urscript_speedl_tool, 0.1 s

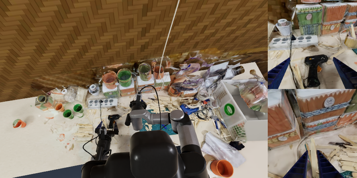R 32 1173 450, 10 61 79, 99 0 -13, 23. L -204 1171 265, 7 28 96, 100 -2 -6, 103. Camera 1275, -1 91 42, 100 1 0

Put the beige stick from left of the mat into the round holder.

speedl(in_tool([0.008, 0.010, -0.079, 0.37, 0.06, -0.20]), a=5) # right
rq_move(96) # right
speedl(in_tool([0.000, 0.000, 0.000, 0.00, 0.00, 0.00]), a=5) # left
rq_move(103) # left
